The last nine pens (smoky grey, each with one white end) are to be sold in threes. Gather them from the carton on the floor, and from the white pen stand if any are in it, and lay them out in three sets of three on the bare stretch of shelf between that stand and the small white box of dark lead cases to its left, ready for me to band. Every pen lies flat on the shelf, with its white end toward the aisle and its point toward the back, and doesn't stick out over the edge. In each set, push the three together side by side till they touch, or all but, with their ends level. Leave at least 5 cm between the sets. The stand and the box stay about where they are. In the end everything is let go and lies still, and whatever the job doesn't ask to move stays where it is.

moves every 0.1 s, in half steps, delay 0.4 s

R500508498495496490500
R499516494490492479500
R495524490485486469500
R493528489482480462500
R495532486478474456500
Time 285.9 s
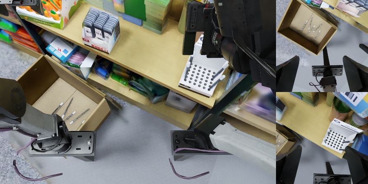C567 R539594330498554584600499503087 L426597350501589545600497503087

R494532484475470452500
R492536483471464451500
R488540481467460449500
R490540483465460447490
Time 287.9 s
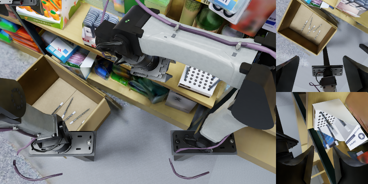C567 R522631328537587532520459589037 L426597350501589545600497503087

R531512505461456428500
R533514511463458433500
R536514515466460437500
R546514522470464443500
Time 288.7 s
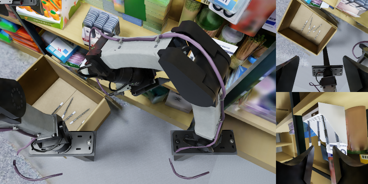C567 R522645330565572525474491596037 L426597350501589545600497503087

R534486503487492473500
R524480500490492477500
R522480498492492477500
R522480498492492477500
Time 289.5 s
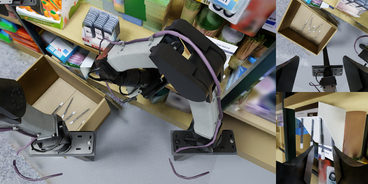C567 R528650333571565525464503593037 L426597350501589545600497503087

R522480498492492477500
R522480498492492477500
R524480498492494477500
R524480498492494477500
R524480498492494477500
R522480498492492477500
R532486503492494477500
R543490510494494478500
R550494515494494478500
R548494517496492480500
R542488516496490482500
R538482514496490484500
R534476515496490484500
R533472513497492486500
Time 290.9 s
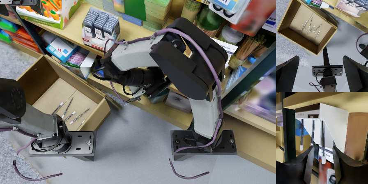C567 R532652334573564524465505594037 L426597350501589545600497503087

R531470511497492486500
R531470507496492484500
R527470505496492484500
R522472502496492484500
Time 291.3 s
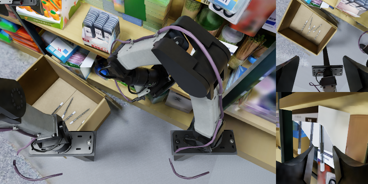C567 R535653336574563524465506593037 L426597350501589545600497503087

R520472502496492484500
R520472502496492484500
R520470500496494484500
R520470500496494484500
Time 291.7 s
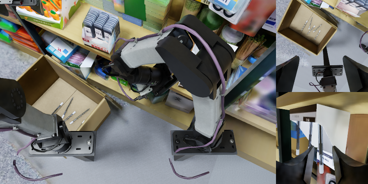C567 R537653337573564524464505593037 L426597350501589545600497503087

R520470500497494486500
R520470500497494486500
R520470500496494484500
R520472500496494484500
R520472498496494484500
R520472498496494484500
R520472500496494484500
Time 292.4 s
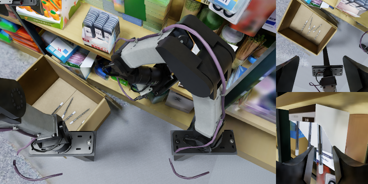C567 R537653337573564525464505593037 L426597350501589545600497503087

R520472500494494484500
R520472500494494484500
R520472500494494484500
R520472500494494484500
R520472500494494484500
R520472498494496484500
R518474496494496484500
R518474496495496486500
R518474494495496486500
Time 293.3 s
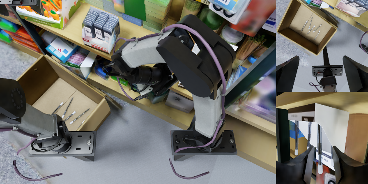C567 R537653338573563525463505593037 L426597350501589545600497503087

R518474494495496486500
R518474494495496486500
R518474494495496486500
R518474494495496486500
R518476494493496487500
R514480495493498487500
R512486495495498490500
R508490495495500492500
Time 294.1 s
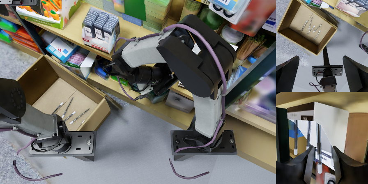C567 R538653338573563526463505593037 L426597350501589545600497503087

R508492497495500492500
R508494497495500494500
R506494497495500494500
R506494497495500494500
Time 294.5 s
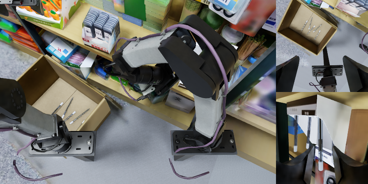C567 R539651338575561526462507592037 L426597350501589545600497503087

R506494495495500494500
R506494495495500494500
R506494495495500494500
R506494495495500494500
R506494495497500494500
R504496498
R504496498
hold
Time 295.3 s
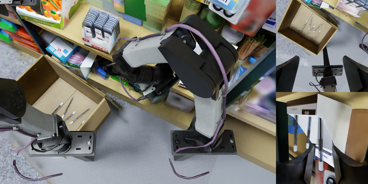C567 R539651338575560526462508592037 L426597350501589545600497503087

hold
R502500498498500498463
R502500498498500498463
R502500500498500498482
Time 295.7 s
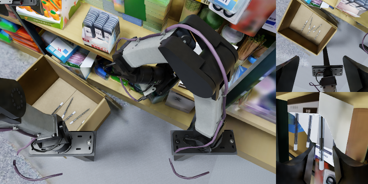C567 R539650338576560526462509592037 L426597350501589545600497503087

R500500498498500500493
R500502498500500500493
R500502498500500500493
R498490500
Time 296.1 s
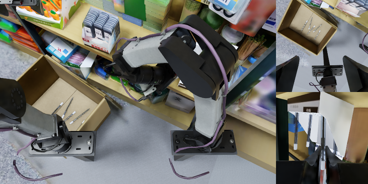C567 R540650338576559526462509592007 L426597350501589545600497503087

R496476500
R496470500
R492466503
R488462505502500504493
R486460505
R486458505
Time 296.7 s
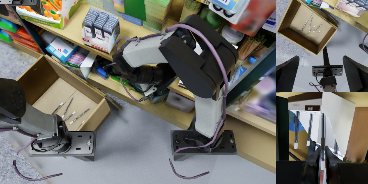C567 R540649337577559525462511592007 L426597350501589545600497503087

R488458503
R488460503
R490462503
R484466483503506508493
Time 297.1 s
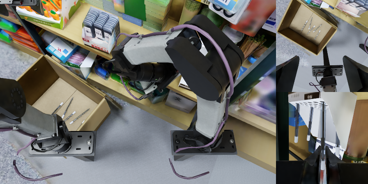C567 R540644337577559525462510592007 L426597350501589545600497503087

R478470464505508512493
R469476447512516521493
R465480435517522528493
R462494445526532540493
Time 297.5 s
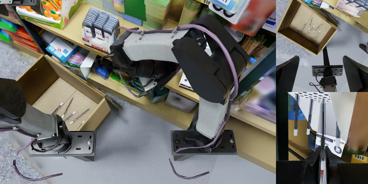C567 R539640338577559525462511592007 L426597350501589545600497503087

R461504456531540547493
R473516471535546549493
R480528480537550551493
R479536492541550552493
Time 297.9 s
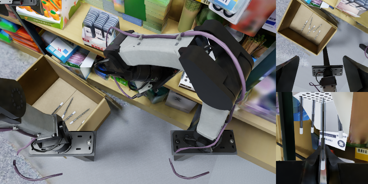C567 R535636333572563529463500593007 L426597350501589545600497503087

R476544500544550556493
R475548509546548556493
R469548515548548556493
R464544522550546557493
